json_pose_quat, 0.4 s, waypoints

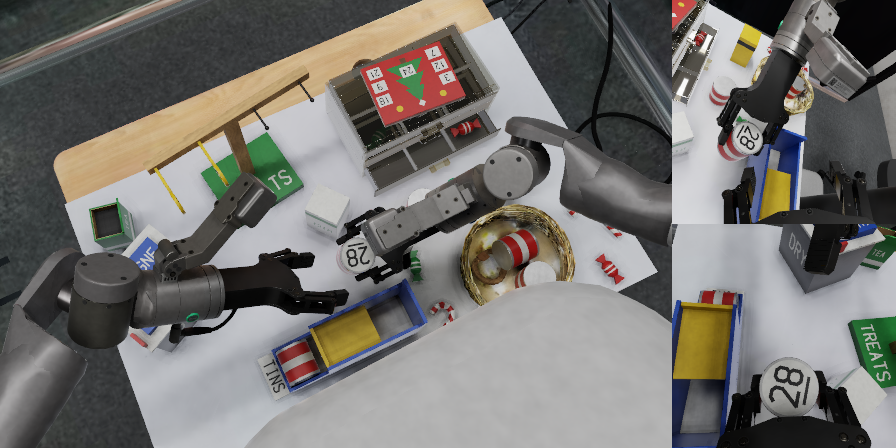R 290 -80 132, 9 75 -65, 98 3 17, 48. L 263 -19 240, -18 -81 -55, -83 -18 53, 71. Camera 123 31 1012, 24 -12 -96, -44 -90 0
{"right": {"position": [0.290, -0.080, 0.132], "rotation": [0.238, -0.608, -0.677, -0.341], "gripper": 0.048}, "left": {"position": [0.263, -0.019, 0.240], "rotation": [0.447, 0.751, -0.461, 0.156], "gripper": 0.071}}

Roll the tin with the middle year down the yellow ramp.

{"right": {"position": [0.267, -0.076, 0.160], "rotation": [0.157, -0.545, -0.695, -0.443], "gripper": 0.003}, "left": {"position": [0.255, -0.023, 0.238], "rotation": [0.449, 0.749, -0.460, 0.159], "gripper": 0.072}}
